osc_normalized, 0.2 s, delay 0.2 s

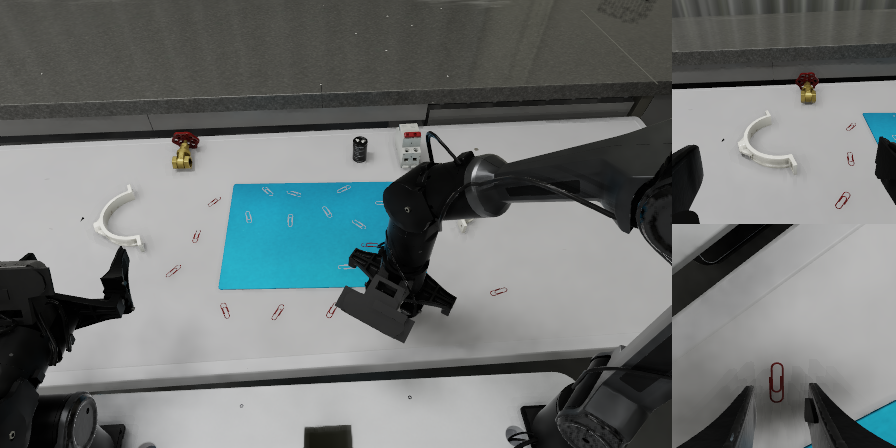R 173 -98 27, 2 2 -100, 55 83 2, 26. L 181 295 150, 98 4 -19, 3 -100 -4, 100. Camera -148 -5 596, 64 -2 -76, -4 -100 0

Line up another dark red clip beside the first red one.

[0.000, 0.000, -0.003, 0.000, 0.000, 0.000, 0.46, 0.000, 0.000, 0.000, 0.000, 0.000, 0.000, -1.00]
